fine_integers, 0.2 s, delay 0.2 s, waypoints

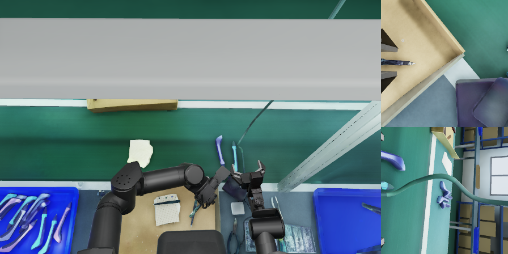R 462 -233 125, 95 13 -27, 14 -99 2, 107. L 312 -60 42, 1 1 -100, -66 -75 -1, 27. Camera 67 -5 1356, 41 1 -91, 1 -100 0
46217,-23284,12462,-24416,-1965,-18524,10660,31175,-5962,4172,-29294,11137,-53,2658

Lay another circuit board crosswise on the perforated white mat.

46217,-23284,12462,-24415,-1965,-18524,10660,31178,-6067,3782,-29334,11089,-49,2678
